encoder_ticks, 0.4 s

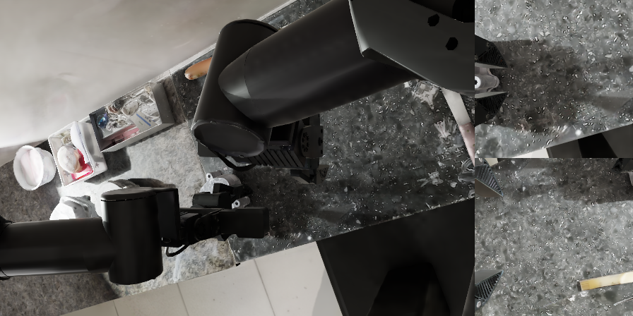R joints 86 -150 -66 -112 -112 62 -29, 296 -97 141, 0 0 -100, 94 -35 0, 89. L joints 96 148 56 -128 54 66 -1, 231 123 57, 0 -1 -100, -96 29 -1, 31. Camera 246 -295 851, 9 45 -89, -31 -83 -46
3026,346,1299,770,779,2759,1715,89,3141,3726,2685,590,2662,2793,2039,31

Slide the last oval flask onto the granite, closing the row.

3026,346,1299,770,779,2759,1715,89,3169,3739,2672,629,2641,2771,2040,31
